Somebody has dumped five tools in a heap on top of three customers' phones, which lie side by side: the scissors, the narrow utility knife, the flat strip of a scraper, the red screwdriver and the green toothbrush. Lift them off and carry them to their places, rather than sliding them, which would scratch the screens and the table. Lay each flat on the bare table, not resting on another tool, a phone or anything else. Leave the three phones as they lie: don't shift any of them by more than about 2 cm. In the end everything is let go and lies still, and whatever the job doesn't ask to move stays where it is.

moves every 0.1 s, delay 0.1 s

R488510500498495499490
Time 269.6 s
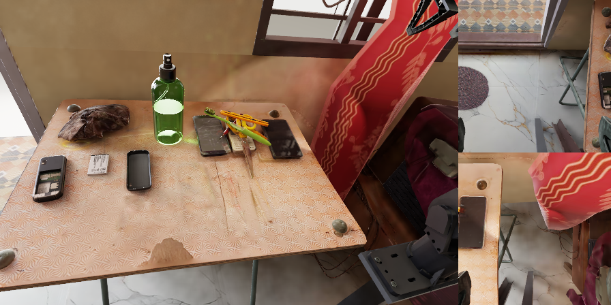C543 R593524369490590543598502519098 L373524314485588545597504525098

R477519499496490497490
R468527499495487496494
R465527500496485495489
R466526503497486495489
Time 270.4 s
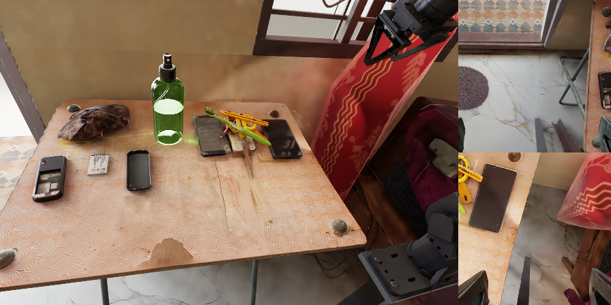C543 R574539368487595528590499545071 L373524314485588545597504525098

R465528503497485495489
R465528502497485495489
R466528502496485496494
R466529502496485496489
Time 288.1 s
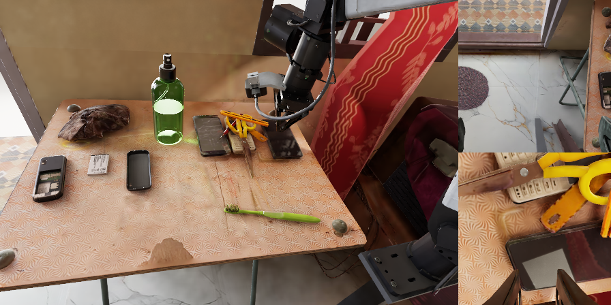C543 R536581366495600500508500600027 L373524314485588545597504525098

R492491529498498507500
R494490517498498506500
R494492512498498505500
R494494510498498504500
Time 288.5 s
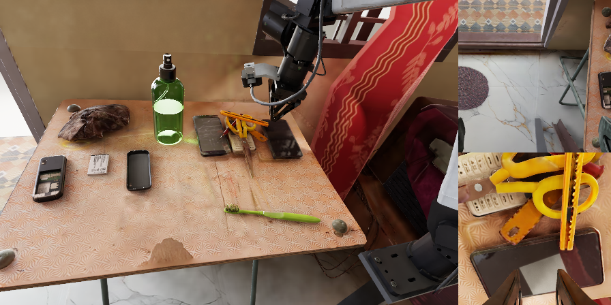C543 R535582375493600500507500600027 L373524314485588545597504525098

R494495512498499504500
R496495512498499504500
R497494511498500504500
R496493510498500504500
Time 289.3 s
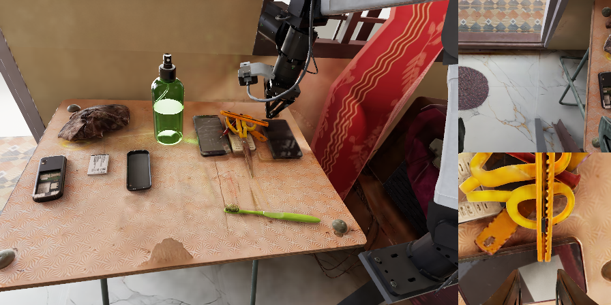C543 R534584381493600500506501600027 L373524314485588545597504525098

R497491502498500504500
R497491501498500504500
R497491501499500504500
R497491501499500504500
R497491501499500504500
R497491501499500504500
R497491501499500504500
R497491501499500504500
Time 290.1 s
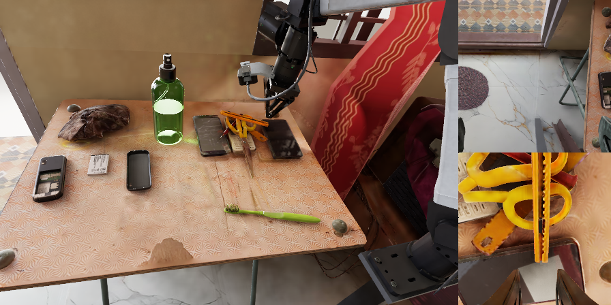C543 R533584381492600499506501600027 L373524314485588545597504525098

R498492502499500503500
R499494501
R499496500
R500498499
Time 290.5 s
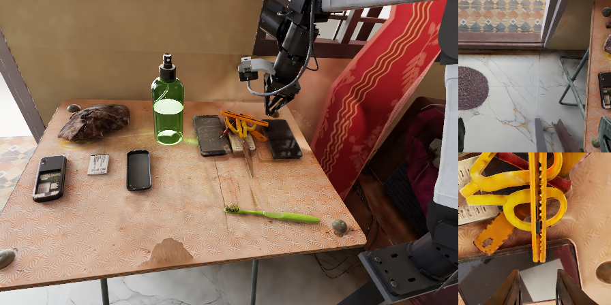C543 R533583382490599499506502600027 L373524314485588545597504525098

R500498500
hold
R500498500
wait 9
R499508501
R499516502
R499522502
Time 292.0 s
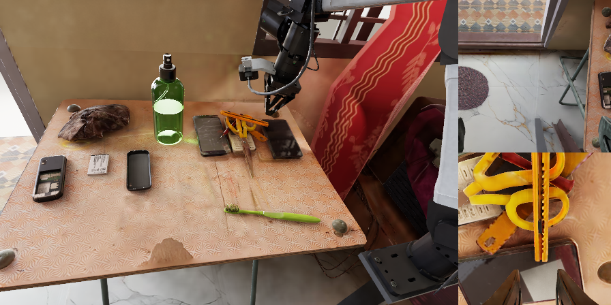C543 R533582381489599498506503600027 L373524314485588545597504525098

R500521501
R500522501
R499522500
R499523499
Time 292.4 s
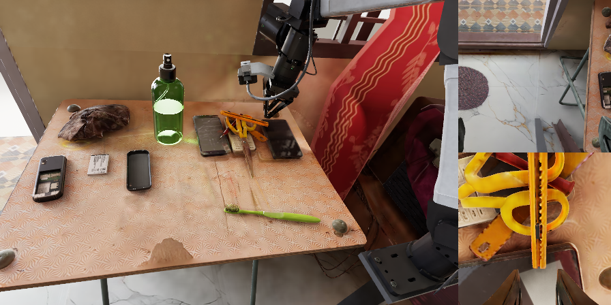C543 R533585382489599499506502600027 L373524314485588545597504525098

R499522498
R499520499
R498520498
R499519498
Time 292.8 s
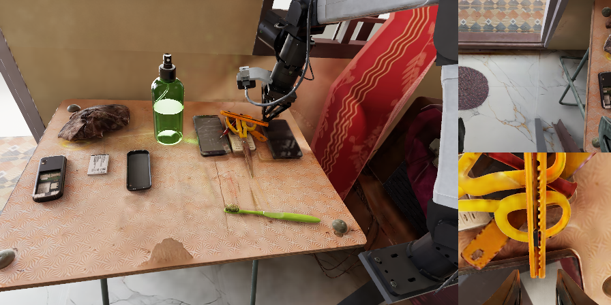C543 R532588382489599499506502600027 L373524314485588545597504525098

R499519497
R499518496
R499516496
R500515495
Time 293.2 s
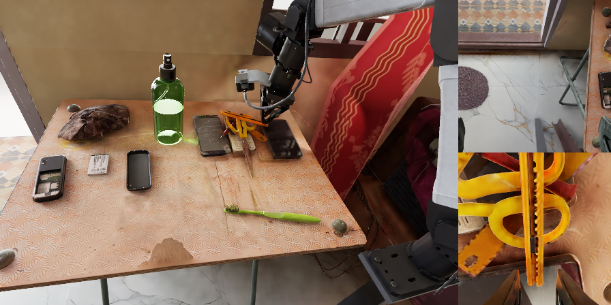C543 R532590383489599499506501600027 L373524314485588545597504525098

R500514496
R500514495
R500513495
R500513495
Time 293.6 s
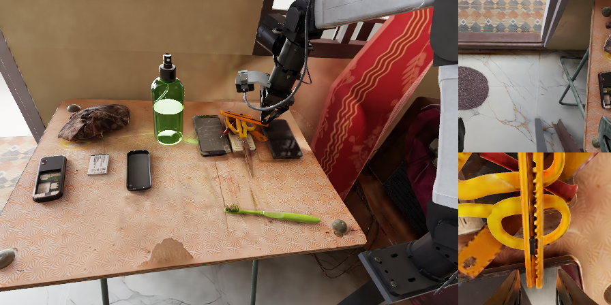C543 R532591383488599499506501600027 L373524314485588545597504525098

R500513495
R500513495
R500513495
R500513495
R500513495
R500511495
R500506497
hold
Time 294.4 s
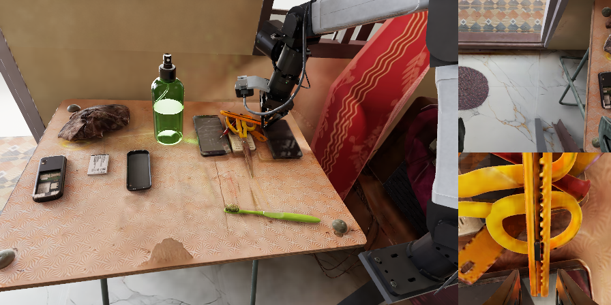C543 R533594382490599498506503600027 L373524314485588545597504525098

hold
hold
hold
hold
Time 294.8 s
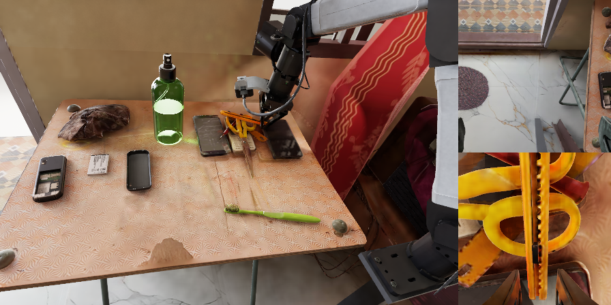C543 R532594382489599498506503600027 L373524314485588545597504525098

hold
R500499500500500500473
R500499500500500500473
R500499500500500500490
R500499500500500500490
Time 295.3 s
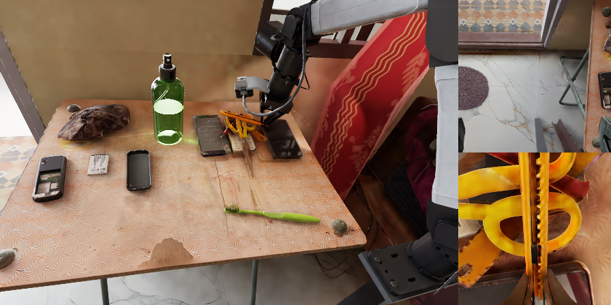C543 R532594382489599498506503600011 L373524314485588545597504525098

R500499500500500500490
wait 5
R500494500
R500488500
R499471500
R499454501
R498447489
R500447473501500500490
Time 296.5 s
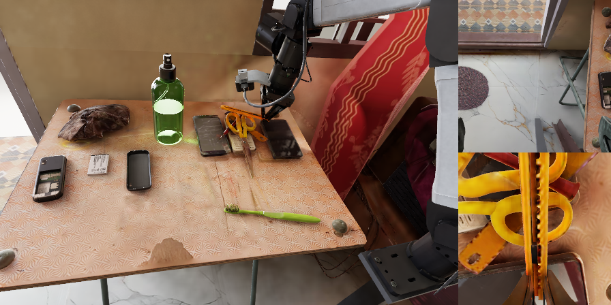C543 R532588383490599497506503600011 L373524314485588545597504525098

R502462457500499498490
R501477450
R503492449500500496490
R504497464501501497490
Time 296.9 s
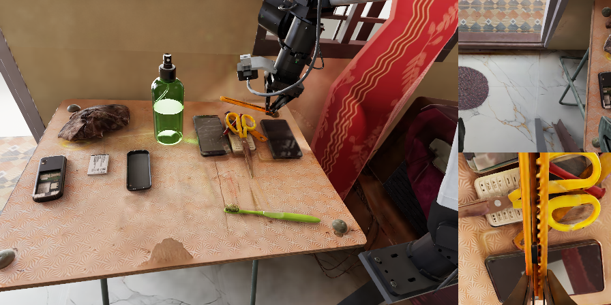C543 R531578370490599496504504600011 L373524314485588545597504525098

R502496470503502498490
R500494471505502499490
R499494465506502499490
R497493472505501500490
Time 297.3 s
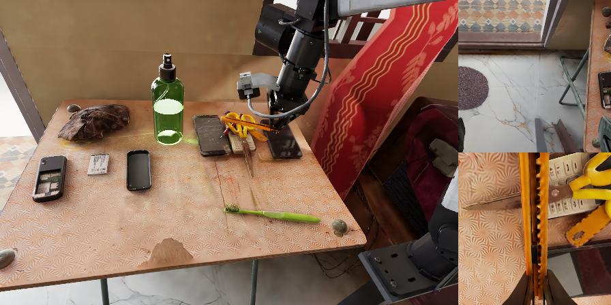C543 R532580357495600493505507600011 L373524314485588545597504525098

R498493473505502501490
R498495472505502500490
R500497464505502499490
R498495471505501500490
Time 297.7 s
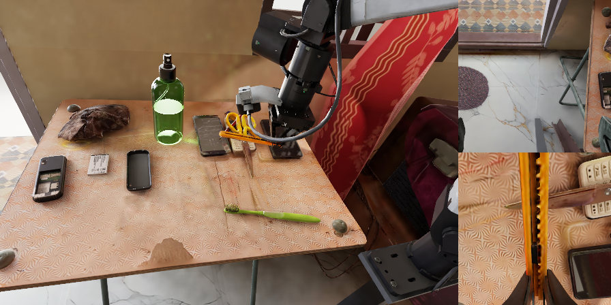C543 R532581345497600494504506600011 L373524314485588545597504525098

R498495473505502501490
R498496472505503500490
R499498465505503500490
R498497471504502500490
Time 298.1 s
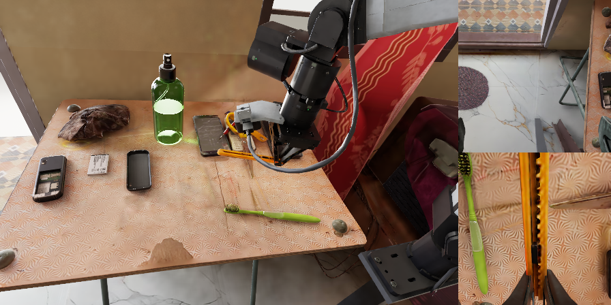C543 R531581333499600495503505600011 L373524314485588545597504525098

R499497473504503501490
R498497472504504501490
R500499465504503500490
R498497471504502501490
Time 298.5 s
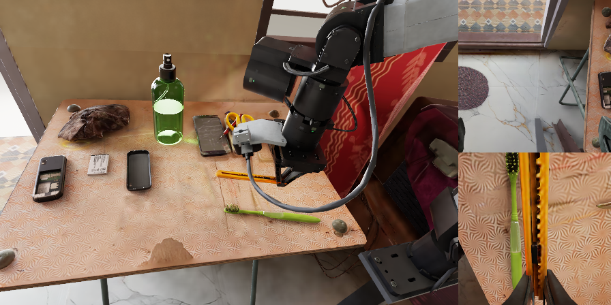C543 R531582321501600495503505600011 L373524314485588545597504525098

R498505475504503501490
R498513476504504501490
R499518475504504501490
R496511484504503502490
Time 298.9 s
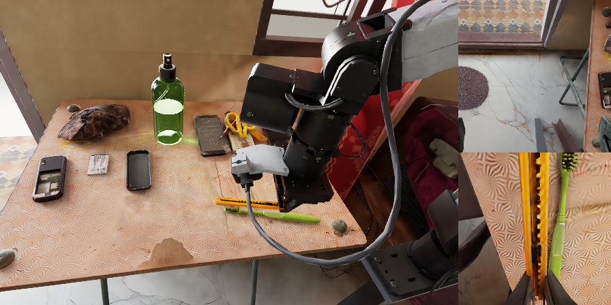C543 R532585310504600496503504600011 L373524314485588545597504525098

R494513496504503503490
R493516503504503504490
R495521504503502502490
R496520504503501502490
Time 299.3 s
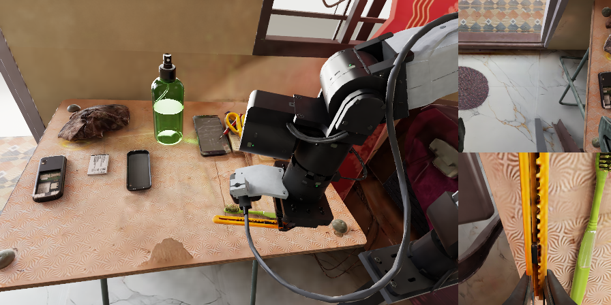C543 R532590305503600496504504600011 L373524314485588545597504525098

R494516504503501503490
R494512503503500503490
R494508503503500502490
R495508503503500502490
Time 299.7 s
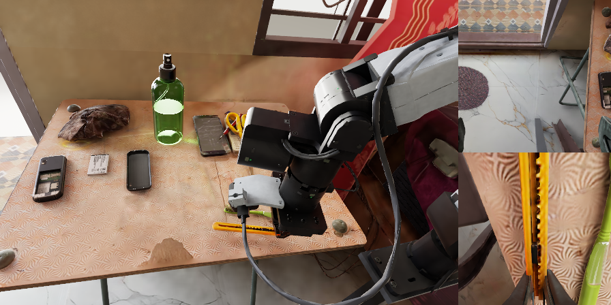C543 R531595305503600496506504600011 L373524314485588545597504525098

R496509503503500502490
R497510503503499501490
R497508503503499501490
R497506504503499501490
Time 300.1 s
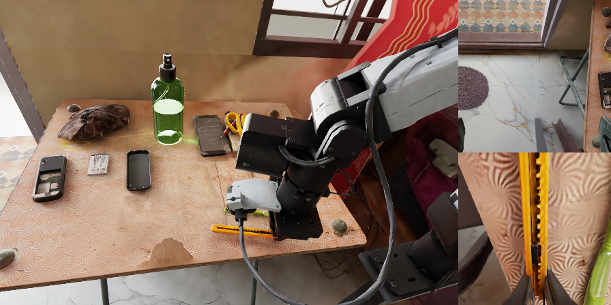C543 R531597305502600496506504600011 L373524314485588545597504525098

R498505504503499501490
R498504503503499501490
R499504503503499501490
R499503503503499501490
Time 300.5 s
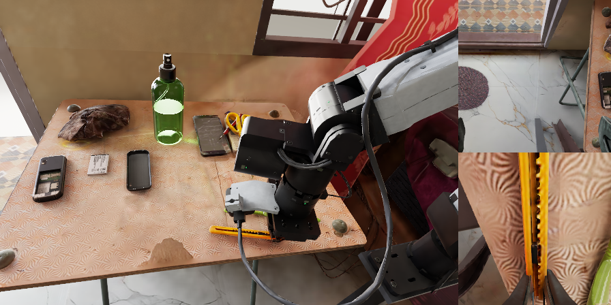C543 R531598305502600496506504600011 L373524314485588545597504525098

R499502503503499501490
R498501503503499501490
R498501503503499501490
R499501503503499500490
R499501503503499500490
R499501503503499500490
R499501504503499500490
R499501504503499500490
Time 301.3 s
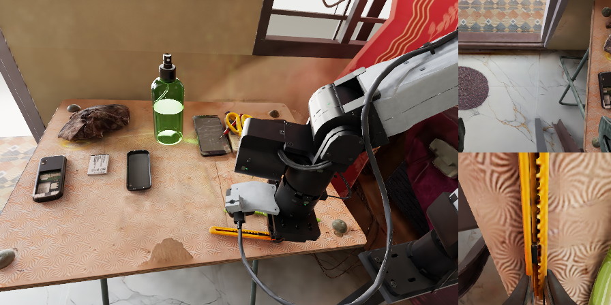C543 R531599305502600496506504600010 L373524314485588545597504525098

R499501503
R498500503
R498500503
R498500503
R498500502
R498500502
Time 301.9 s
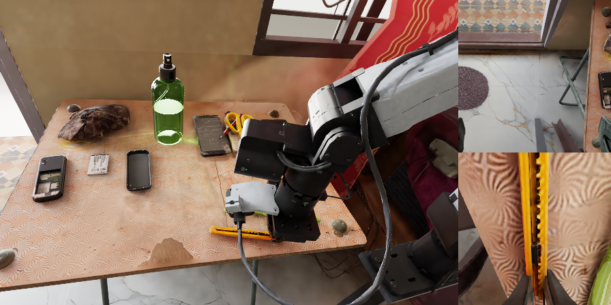C543 R531599306502600497506503600010 L373524314485588545597504525098

R498500502
R498500502
R498500502
R498500502
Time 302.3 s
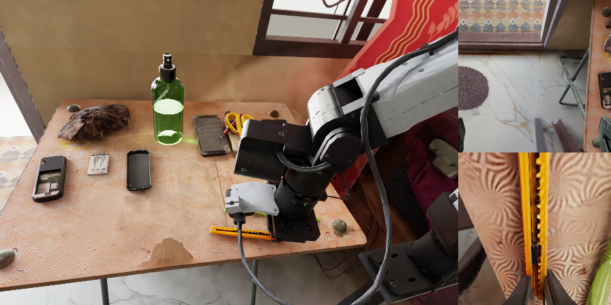C543 R531599306502600498505502600010 L373524314485588545597504525098

R498500501
hold
hold
hold
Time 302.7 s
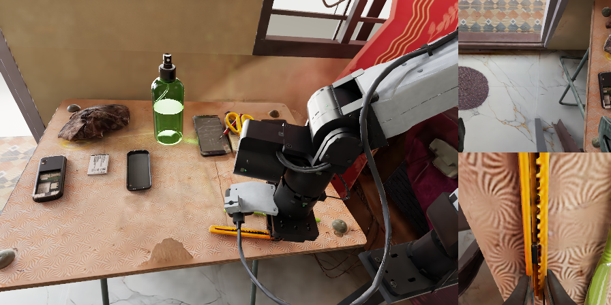C543 R531599306502600499505501600010 L373524314485588545597504525098

R500499500500500501518
R500499500500500501518
R500499500500500500515
hold
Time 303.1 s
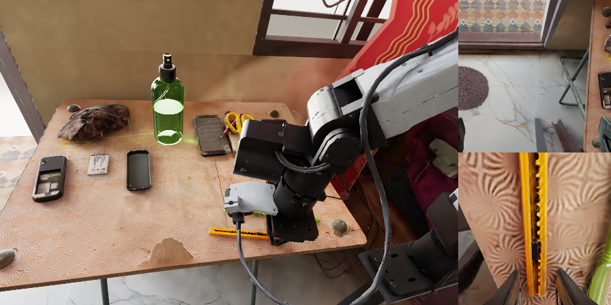C543 R530599306502600499505501600027 L373524314485588545597504525098

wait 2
R501492500
R501485500
R500463503
R498442506
R498444513500507502500
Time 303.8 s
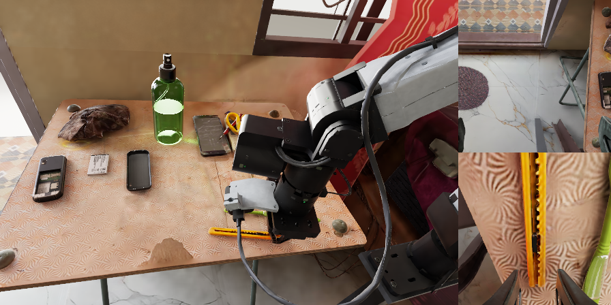C543 R530595306503600499505501600027 L373524314485588545597504525098

R502458517500514500500
R510480523499522496507
R510491526498526495507
R504494529498527497500
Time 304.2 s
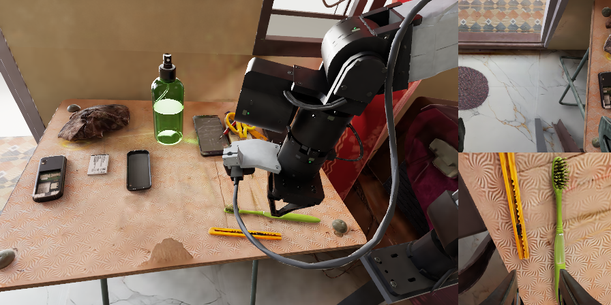C543 R527582312499600499517501599032 L373524314485588545597504525098

R500496531499528498500
R497497531499528498500
R496496531499528499500
R496496532499529499500
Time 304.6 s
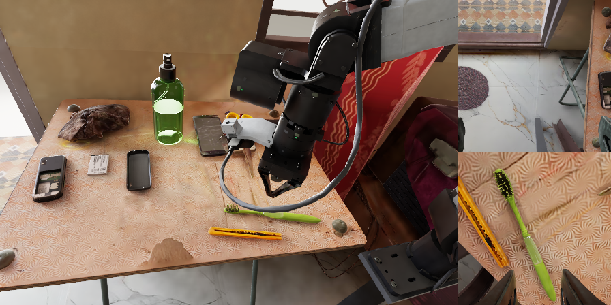C543 R527582321501600498542501591034 L373524314485588545597504525098

R497496532499529499500
R497497532499529499500
R498497531499529499500
R498497531499529499500
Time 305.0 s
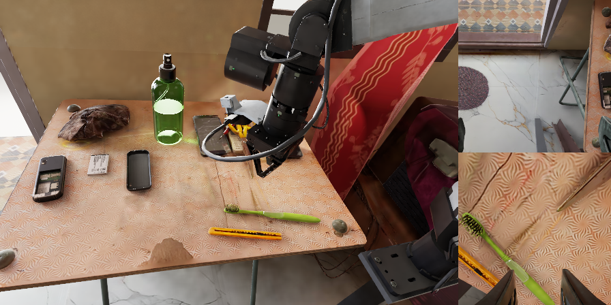C543 R525581331500600498565502576034 L373524314485588545597504525098

R498497531499529499500
R498497532499529499500
R498497532499529498500
R499497531499529498500
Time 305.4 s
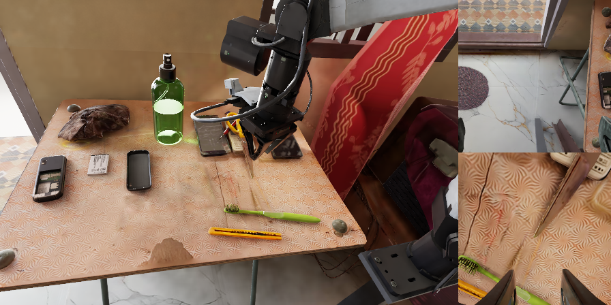C543 R523581341500600497583502555034 L373524314485588545597504525098

R499497531499529498500
R500497531498530498500
R501498531498530498500
R501500531498528498500
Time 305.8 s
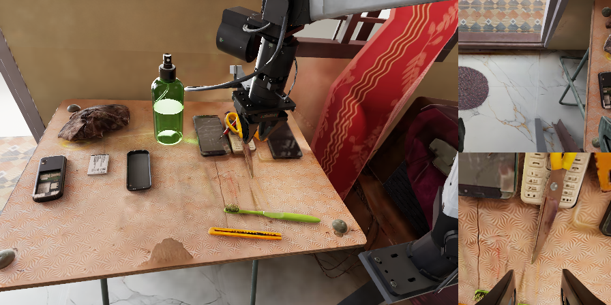C543 R521580351499600497595502531034 L373524314485588545597504525098

R502501527498525498500
R503502520498520498500
R503503517499513498500
R504503514499508498500
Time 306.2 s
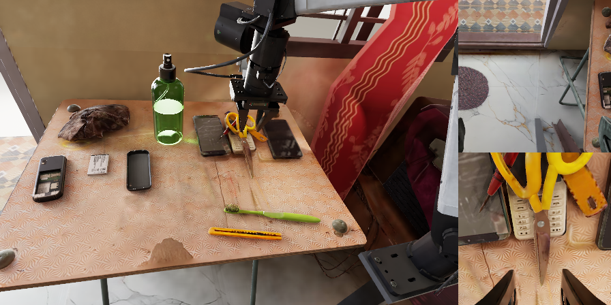C543 R520581360499600497600501509034 L373524314485588545597504525098

R503504514499505499500
R504504514499504499500
R504503513499503499500
R503502512
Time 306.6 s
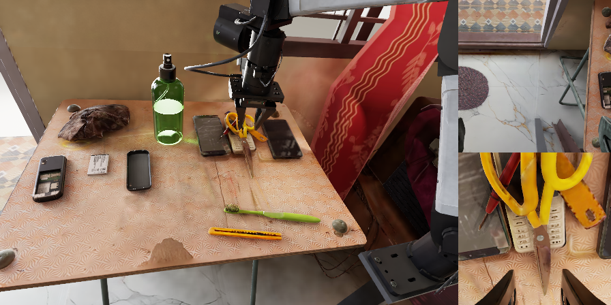C543 R520583363499600496600501505034 L373524314485588545597504525098

R503502512
R503503511
R504502508
R505501506
